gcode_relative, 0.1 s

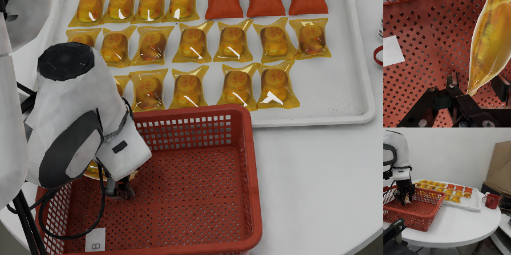R 444 103 24, 17 1 -99, 99 2 17, 50. Camera -97 -209 855, 61 21 -76, 19 -97 -12

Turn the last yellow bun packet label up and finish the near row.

G91 G1 X-2.6 Y0.1 Z-0.5 A0.1 B0.4 C-0.6 S49.9
